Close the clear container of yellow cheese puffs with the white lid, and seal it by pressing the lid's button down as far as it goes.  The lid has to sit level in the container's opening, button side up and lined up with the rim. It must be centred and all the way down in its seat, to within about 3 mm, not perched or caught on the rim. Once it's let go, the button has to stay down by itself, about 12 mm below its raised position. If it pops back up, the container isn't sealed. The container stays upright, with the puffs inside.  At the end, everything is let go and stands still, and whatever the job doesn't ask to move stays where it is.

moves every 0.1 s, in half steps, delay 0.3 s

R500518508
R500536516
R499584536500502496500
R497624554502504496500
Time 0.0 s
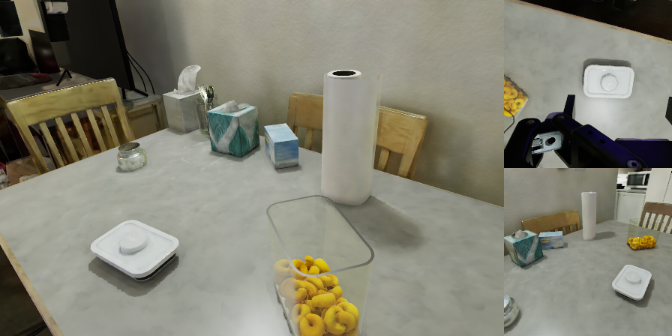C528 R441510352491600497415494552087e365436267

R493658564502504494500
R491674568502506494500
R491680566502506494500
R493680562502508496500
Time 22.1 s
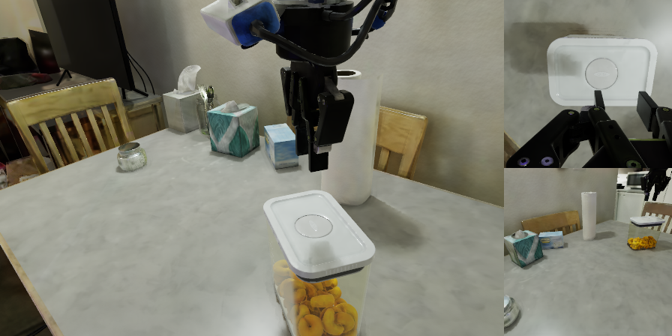C528 R516546344500600503476497597043e409449297

R506502484492498500522
R506500488492500500513
R506500492
R506500500
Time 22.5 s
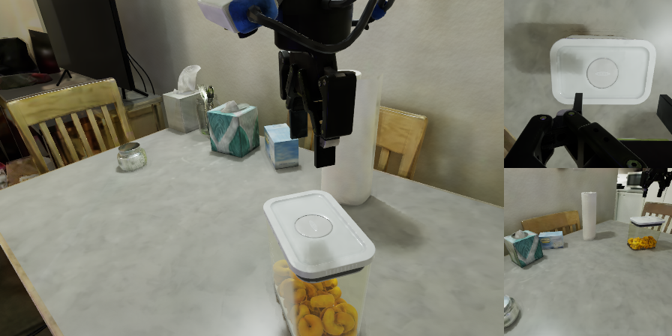C528 R516545343500600502476498597078e409449297

R506500504
R504500506
R502500504
hold
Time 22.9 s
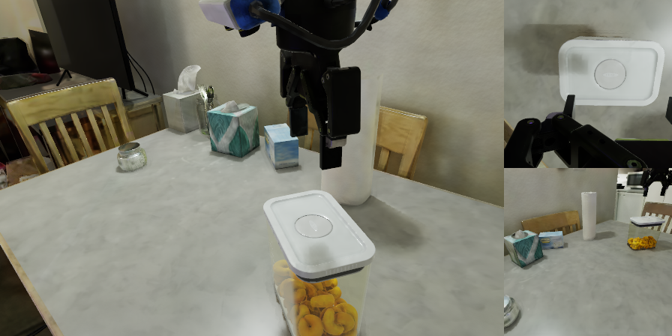C528 R517545341500600500476500597087e409449297

hold
hold
hold
hold
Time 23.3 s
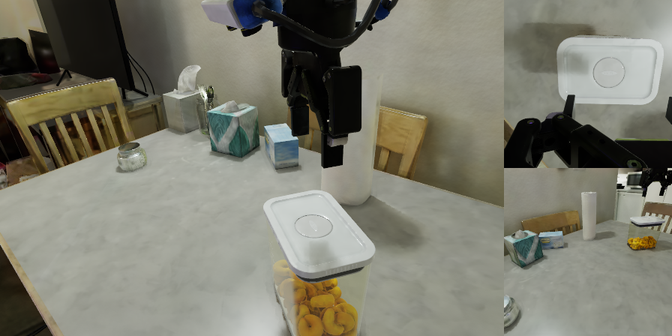C528 R517545342500600499476501597087e409449298

hold
hold
hold
hold
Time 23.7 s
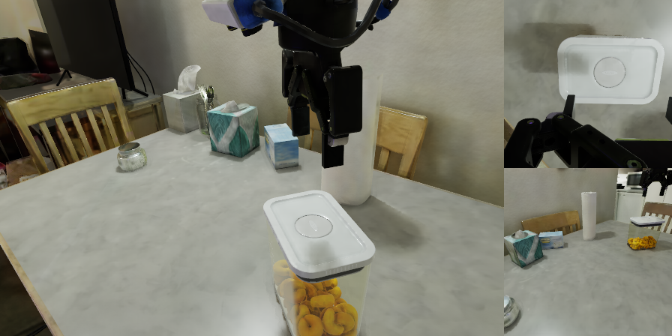C528 R517545342500600499476501597087e409449298

hold
hold
hold
hold
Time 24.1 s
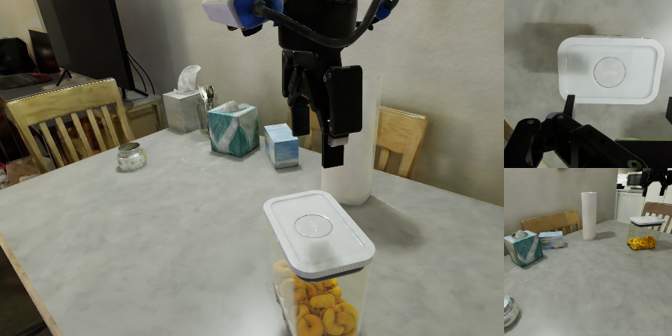C528 R517545342500600499476501597087e409449298

hold
hold
hold
hold
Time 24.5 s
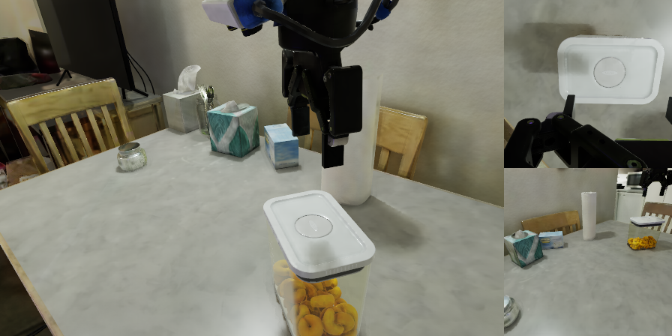C528 R517545342500600499476501597087e409449298

done
